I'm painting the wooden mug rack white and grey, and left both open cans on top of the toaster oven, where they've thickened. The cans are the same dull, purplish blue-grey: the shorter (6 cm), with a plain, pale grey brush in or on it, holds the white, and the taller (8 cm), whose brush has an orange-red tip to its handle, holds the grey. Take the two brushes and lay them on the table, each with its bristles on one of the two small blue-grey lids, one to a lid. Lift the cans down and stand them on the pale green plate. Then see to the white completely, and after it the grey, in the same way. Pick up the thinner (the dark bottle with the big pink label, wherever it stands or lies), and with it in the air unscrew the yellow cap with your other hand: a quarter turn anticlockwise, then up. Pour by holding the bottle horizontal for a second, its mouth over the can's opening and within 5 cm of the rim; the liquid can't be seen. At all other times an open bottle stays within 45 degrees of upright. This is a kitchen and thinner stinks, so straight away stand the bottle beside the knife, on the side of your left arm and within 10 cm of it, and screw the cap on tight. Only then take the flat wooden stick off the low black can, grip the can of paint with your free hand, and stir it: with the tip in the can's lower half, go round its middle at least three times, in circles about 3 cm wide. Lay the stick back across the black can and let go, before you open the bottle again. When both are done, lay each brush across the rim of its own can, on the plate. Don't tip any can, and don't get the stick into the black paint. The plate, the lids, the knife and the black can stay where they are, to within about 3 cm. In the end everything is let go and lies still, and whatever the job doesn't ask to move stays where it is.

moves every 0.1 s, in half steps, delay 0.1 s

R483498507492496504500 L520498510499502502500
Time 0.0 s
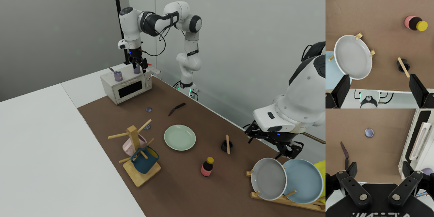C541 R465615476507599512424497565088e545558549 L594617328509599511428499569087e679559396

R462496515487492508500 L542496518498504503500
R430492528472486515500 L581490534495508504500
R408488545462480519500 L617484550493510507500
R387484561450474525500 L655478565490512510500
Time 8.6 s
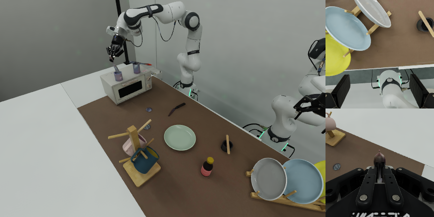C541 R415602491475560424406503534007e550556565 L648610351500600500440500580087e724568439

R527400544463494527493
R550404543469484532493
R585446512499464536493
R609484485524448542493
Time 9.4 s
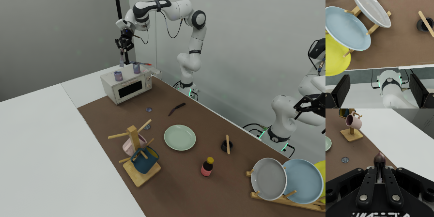C541 R437594492487554417404473497007e563556574 L648610351500600500440500580087e724568439

R620602461561436549493
R619612465558436549493
R614622469557438548493
R607630471555442550493
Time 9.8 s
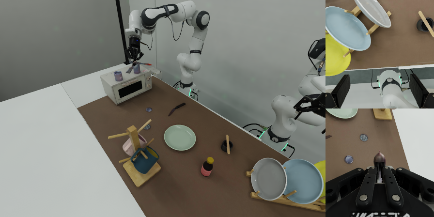C541 R457610485500575434420460455007e568556576 L648610351500600500440500580087e724568439

R599636473551444549493
R593638473549446548493
R586640476548448547493
R581640477546448546493
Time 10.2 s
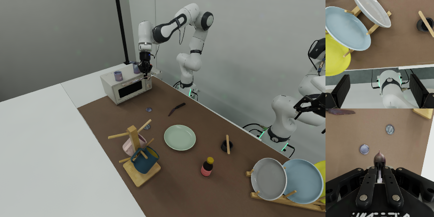C541 R474633479499590457447463424007e573557576 L648610351500600500440500580087e724568439

R576640476543450543493
R573640474541450542493
R567640472540452541493
R562642466537454537493
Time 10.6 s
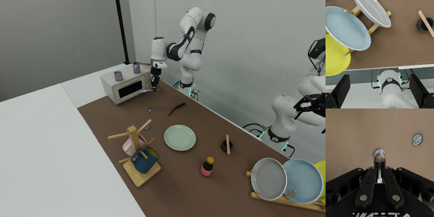C541 R489657477489597477476475406007e575557574 L648610351500600500440500580087e724568439

R550630462532462531493
R542618456527468527493
R523588458520476520493
R509564460514484515493
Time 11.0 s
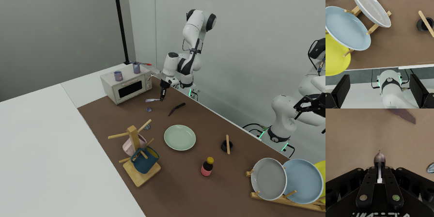C541 R500678475477597491499491400007e573556566 L648610351500600500440500580087e724568439

R494532464506492509493
R486510465501496506493
R482496467
R480490466
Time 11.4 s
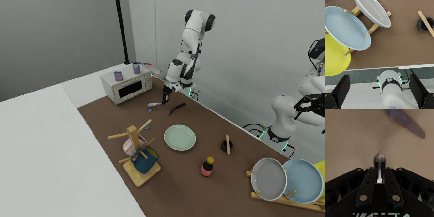C541 R503685475475597496505497400007e570556561 L648610351500600500440500580087e724568439

R481488464
R481488464
R486492468
R490496476
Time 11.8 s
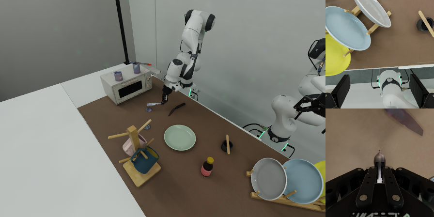C541 R501684473473596495506496400007e569556560 L648610351500600500440500580087e724568439

R496502485
R497504493
hold
hold
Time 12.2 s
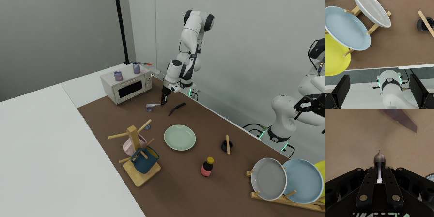C541 R500684470473596494505496400007e567556558 L648610351500600500440500580087e724568439

R502496504
R502496504
R502496504
R502496504
R502496504
R502496504
R502496504
R504512505502500501493
R505526506506500502493
R506540509507502500493
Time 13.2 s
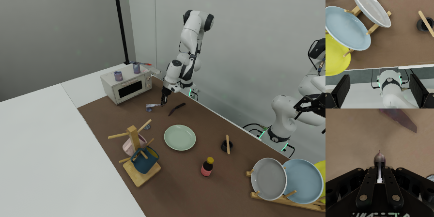C541 R500684470473596495506496400007e567556557 L648610351500600500440500580087e724568439

R507552510508502499493
R504554508506502495493
R503550502504500495493
R501538498
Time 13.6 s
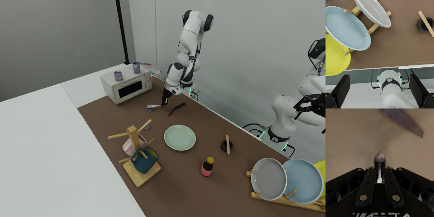C541 R501688472471596498505500400007e565556555 L648610351500600500440500580087e724568439

R500528497
R500520497
R500514497
R500512497
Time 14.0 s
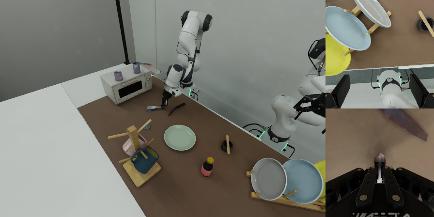C541 R501691472472596498505500400007e563556553 L648610351500600500440500580087e724568439

R500512497
R500512497
R500510497
R500506497
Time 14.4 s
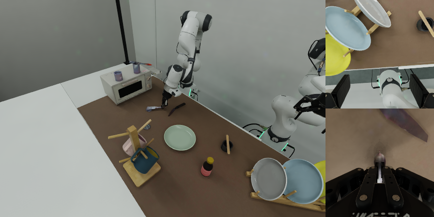C541 R501692472472596498505500400007e562556553 L648610351500600500440500580087e724568439

R500502497
R498498496
R498496496
R500496497
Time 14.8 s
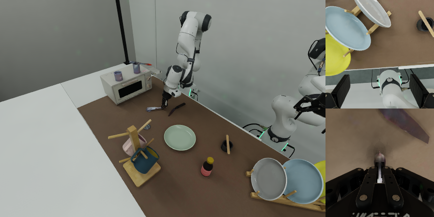C541 R501693472473596498505500400007e561556552 L648610351500600500440500580087e724568439

hold
hold
hold
hold
R500500503500500500540
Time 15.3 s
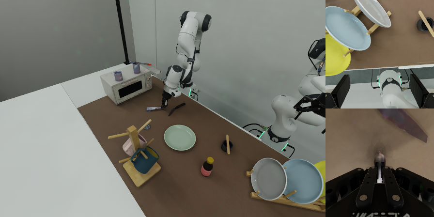C541 R501693471473596498505499400007e561556552 L648610351500600500440500580087e724568439

R502500501500500500540
R502500501500500500540
R500500503500500500535
R500500503500500500522
